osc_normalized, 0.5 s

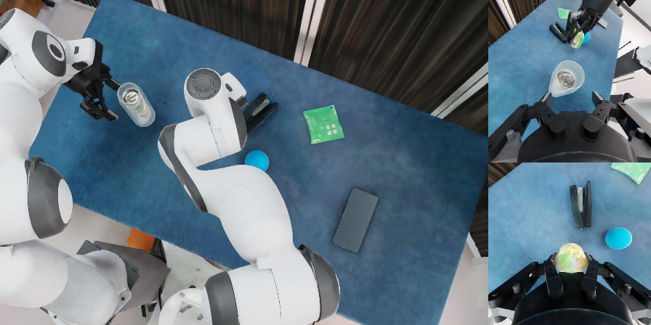R 481 204 106, 1 1 -100, -31 -95 -2, 56. L 390 424 170, 4 -57 -82, -78 -53 33, 85. Camera 218 -64 1473, 16 11 -98, 53 -85 -1

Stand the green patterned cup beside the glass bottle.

[-0.193, 0.363, -0.136, -0.006, 0.004, -0.560, 0.63, -0.001, 0.000, -0.002, 0.000, 0.000, 0.000, -0.99]
